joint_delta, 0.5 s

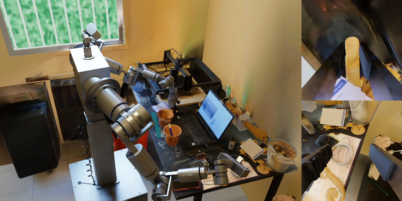R joints 110 -58 -47 -80 38 76 -45, 647 -652 144, 76 20 -62, 25 -97 0, 60. L joints 31 86 -22 -43 -49 76 -15, 612 153 14, 14 -11 -98, -63 -78 0, 22. Camera -259 -1455 1356, 31 77 -56, 93 -37 0

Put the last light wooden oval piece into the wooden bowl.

R500500500500500500500501 L470525502546483503519497
